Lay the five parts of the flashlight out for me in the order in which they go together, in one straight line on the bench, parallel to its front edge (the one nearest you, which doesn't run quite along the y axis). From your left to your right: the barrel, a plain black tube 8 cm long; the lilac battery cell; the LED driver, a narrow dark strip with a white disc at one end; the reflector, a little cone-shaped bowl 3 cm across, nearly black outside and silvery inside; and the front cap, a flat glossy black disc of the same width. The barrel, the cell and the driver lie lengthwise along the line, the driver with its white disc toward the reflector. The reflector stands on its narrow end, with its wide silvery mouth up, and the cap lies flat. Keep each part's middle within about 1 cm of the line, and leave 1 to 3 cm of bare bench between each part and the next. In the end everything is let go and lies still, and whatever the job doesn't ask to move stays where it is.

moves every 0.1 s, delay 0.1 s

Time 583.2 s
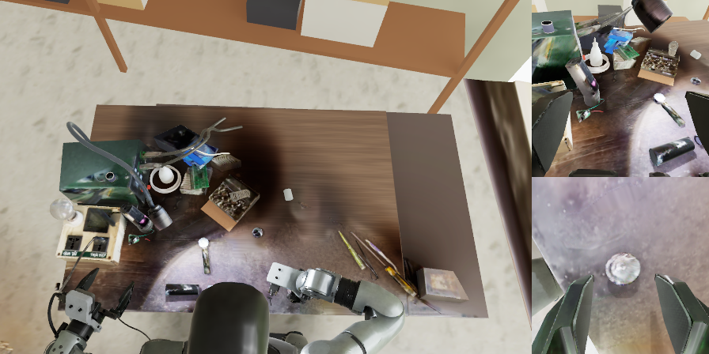C566 R523775296483598509542499591043e563713277 L423729300536528589593496464082e440738233

R478487536504510509505
R473494549506515511505
R465499560508518514507
R467499566510520514505
R470498563511518513500
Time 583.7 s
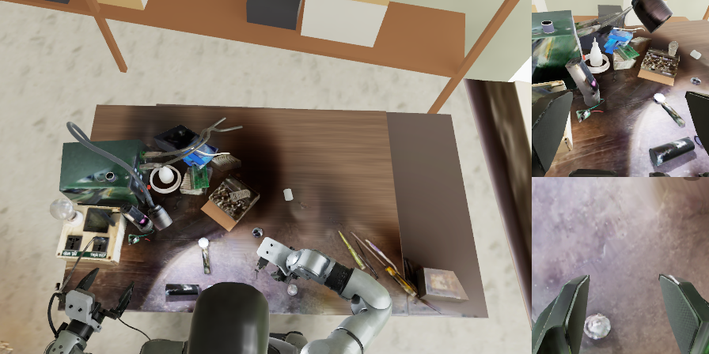C566 R510773314469593520558502581051e557716282 L423729300536528589593496464082e440738233

R475497558511517512500
R484497543510512508500
R489496532508509506500
R496495519505504503500
R496495511503502502500
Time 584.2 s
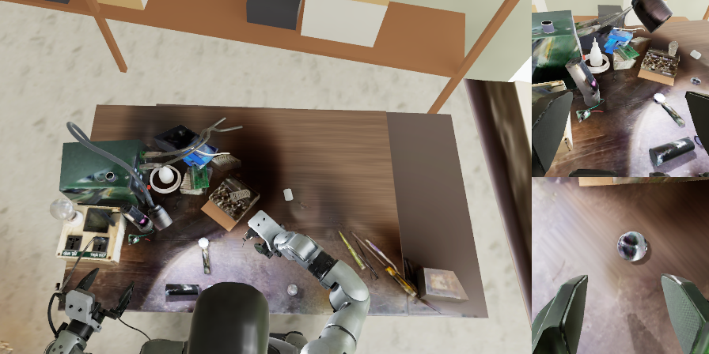C566 R502774330464587535571502570051e549719286 L423729300536528589593496464082e440738233

R498495507
R498495505
R498495505
R497495505
R498496504
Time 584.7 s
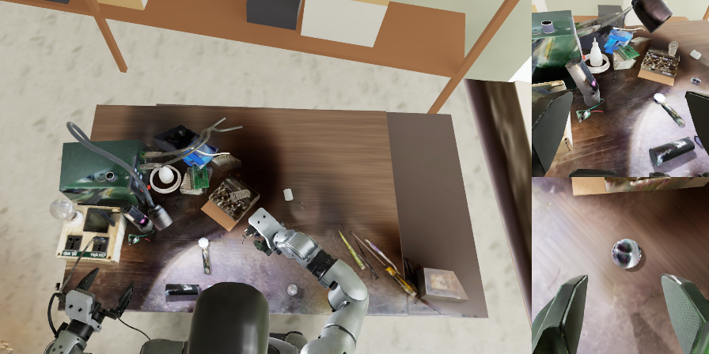C566 R502773331464586536571501570051e548719286 L423729300536528589593496464082e440738233

R499498502
hold
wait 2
R498505502
R497510503
R496520506
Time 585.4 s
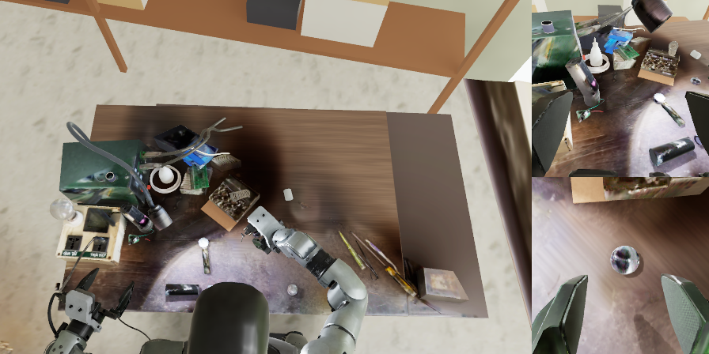C566 R501773332463585537572501570051e547720286 L423729300536528589593496464082e440738233

R497526506
R497526506
R499523506
R500517504
R501512503
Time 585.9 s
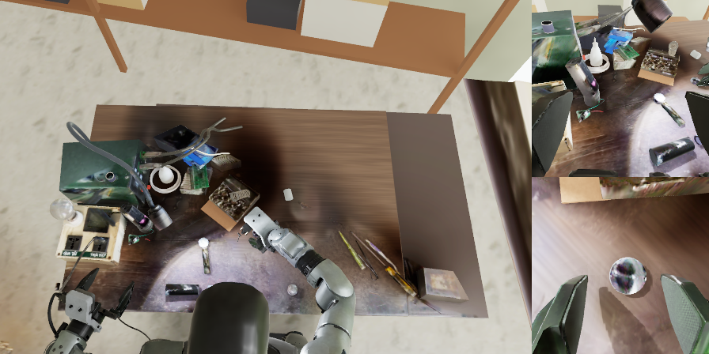C566 R499782335463585537572501570051e541722287 L423729300536528589593496464082e440738233

R502507501
R501504499
R501502498
R500502498
R500502498500499499466
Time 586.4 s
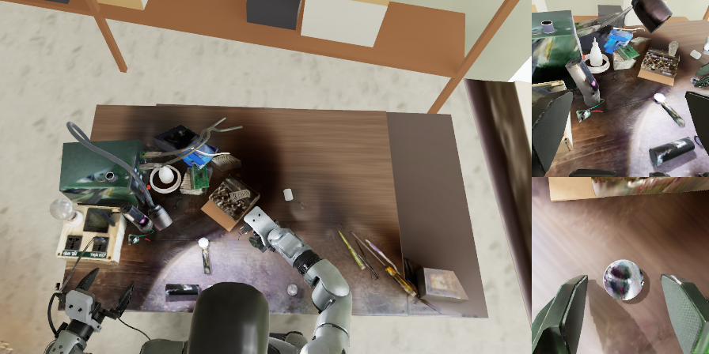C566 R499783335463585537572501569051e540723287 L423729300536528589593496464082e440738233

R501502498500499499466
R501502498500499499478
R500501499500500500490
R501501499500500500490
R501501499500500500490
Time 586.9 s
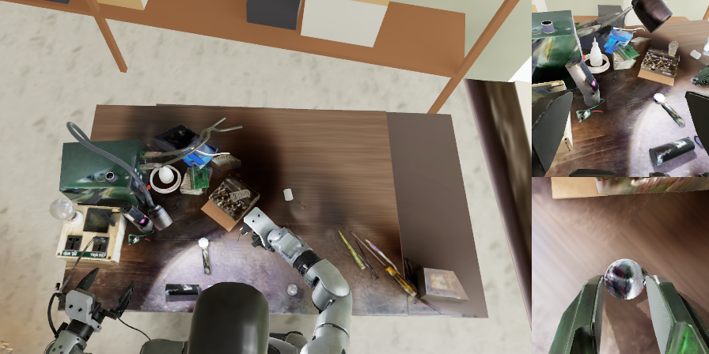C566 R499784335463585537571500570028e540722287 L423729300536528589593496464082e440738233

R500496499
R500491499
R501480499
R499470500
R498472501
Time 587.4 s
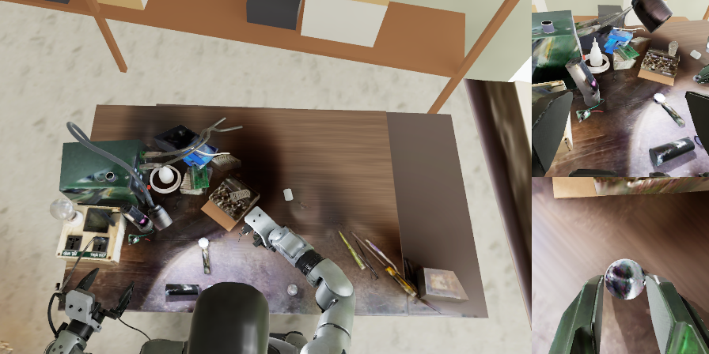C566 R500779335465586538571499570028e542721287 L423729300536528589593496464082e440738233

R496479500
R497489500
R498493501
R499496502
R499496502
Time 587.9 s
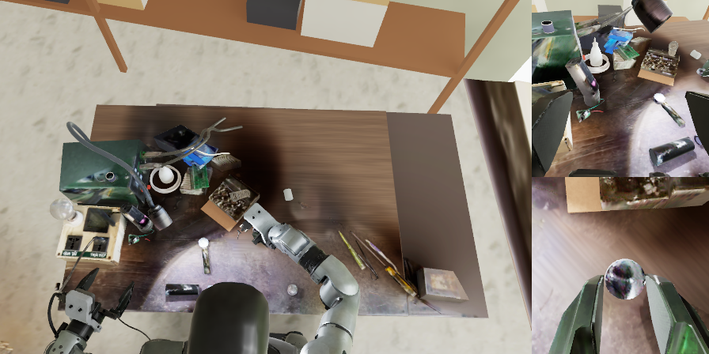C566 R500774335464586537571499571028e544719288 L423729300536528589593496464082e440738233

R499496502
R499496502
R499497502
hold
hold
hold
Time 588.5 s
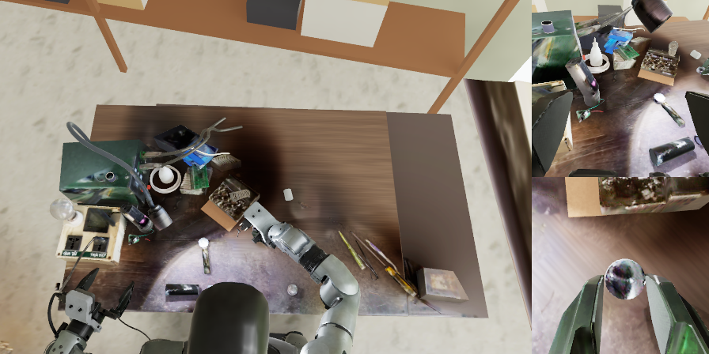C566 R499773335463585537571500570028e545719288 L423729300536528589593496464082e440738233

hold
R506501497
R511501494
R523500484
R530501475500498501490
R541500462
R540498454500496502490
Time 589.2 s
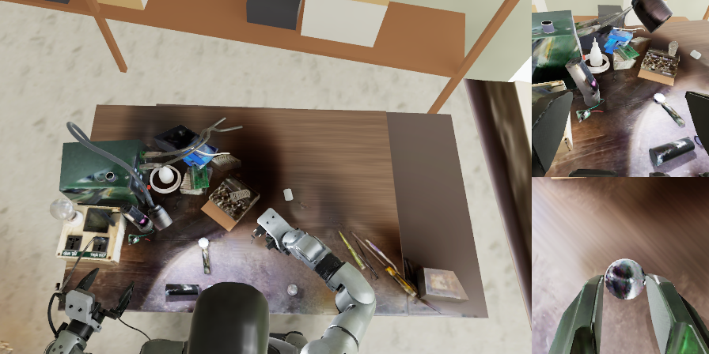C566 R513775328466586537572499569028e556718280 L423729300536528589593496464082e440738233

R538495446501496502490
R534494443501496503490
R528495444501497503490
R525494447502498503490e522475449
R515500460502498503490e512483461
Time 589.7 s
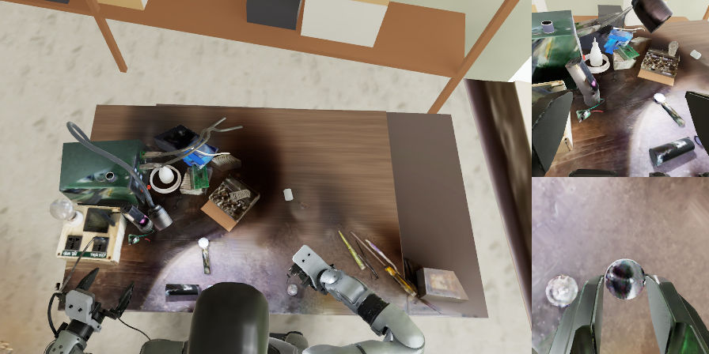C566 R532775302464587534571502570028e572711261 L423729300536528589593496464082e440738233

R511504473503498502490
R504511490503498502490
R504521491
R502524494
R503523492
